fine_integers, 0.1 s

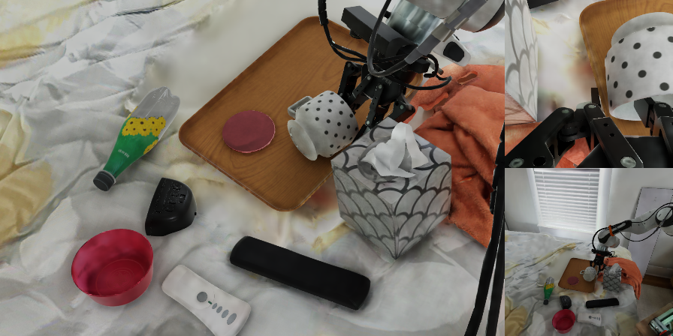R 559 296 25, -49 53 -69, 74 67 -1, 39. Camera -122 205 862, 57 23 -79, 13 -97 -18
55881,29585,2453,-9658,-21685,-4032,3926

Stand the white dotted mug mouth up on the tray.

55483,28977,2447,-9698,-21886,-3928,4012
